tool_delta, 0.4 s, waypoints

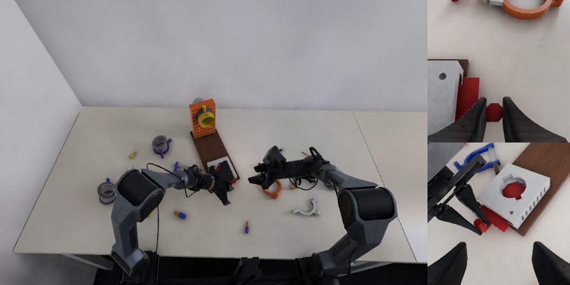R 152 815 417, -76 62 19, 46 30 84, 60. L 61 890 400, 60 77 22, 35 0 -94, 14. Camera 929, 0 82 57, 100 0 0

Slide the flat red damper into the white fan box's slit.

R500500500500500500501 L500491499501500499486
